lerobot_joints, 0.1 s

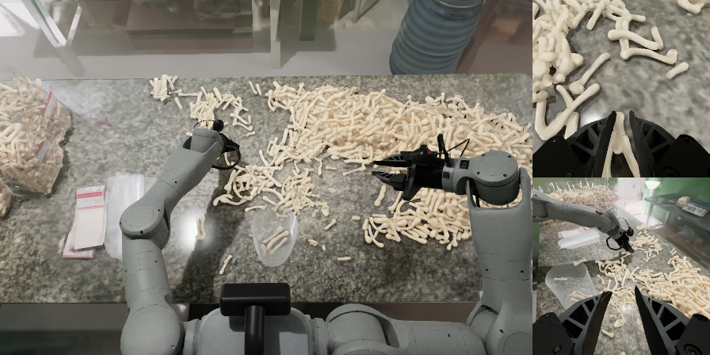R joints -124 -2 147 -95 55 34 78, 398 -294 371, 38 75 -54, 89 -45 0, 32. L joints 16 -69 -1 -44 -96 41 15, 689 139 26, 54 -12 -83, -23 -97 -1, 20. Camera -23 -37 1195, 44 2 -90, 0 -100 -2
{"right_j1.pos": -124.3, "right_j2.pos": -1.8, "right_j3.pos": 147.4, "right_j4.pos": -95.0, "right_j5.pos": 55.2, "right_j6.pos": 34.0, "right_j7.pos": 77.6, "right_grip.pos": 39, "left_j1.pos": 15.8, "left_j2.pos": -69.5, "left_j3.pos": -0.6, "left_j4.pos": -44.4, "left_j5.pos": -96.1, "left_j6.pos": 40.9, "left_j7.pos": 15.1, "left_grip.pos": 25}

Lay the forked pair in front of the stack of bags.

{"right_j1.pos": -124.3, "right_j2.pos": -1.8, "right_j3.pos": 147.4, "right_j4.pos": -95.0, "right_j5.pos": 55.2, "right_j6.pos": 34.0, "right_j7.pos": 77.6, "right_grip.pos": 40, "left_j1.pos": 16.2, "left_j2.pos": -69.6, "left_j3.pos": -0.4, "left_j4.pos": -44.1, "left_j5.pos": -96.0, "left_j6.pos": 40.5, "left_j7.pos": 14.8, "left_grip.pos": 23}
